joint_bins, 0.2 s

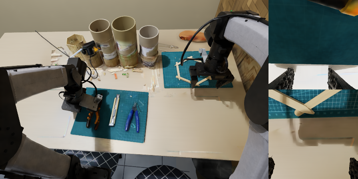R joints 6 125 105 -80 0 1, 376 -192 69, -19 -2 -98, 7 -100 1, 91. L joints 9 96 49 -41 -23 96, 251 335 14, -3 38 -93, -100 -5 2, 43. Camera 44 2 572, 49 14 -86, 15 -99 -8

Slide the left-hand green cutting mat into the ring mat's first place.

126 123 125 131 129 126 250 127 129 127 127 133 129 117
